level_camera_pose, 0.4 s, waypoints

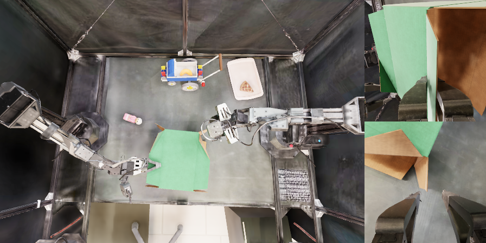R 120 831 156, -49 87 -1, -34 -18 92, 27. L -101 840 -1, 81 59 -5, -59 81 4, 2. Camera 987, -1 98 21, 100 1 0
R530708289451587499466482592027 L475710250581559495441581504002

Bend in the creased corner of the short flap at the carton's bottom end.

R526717287460592505465480592028 L475710250581559495441581505000
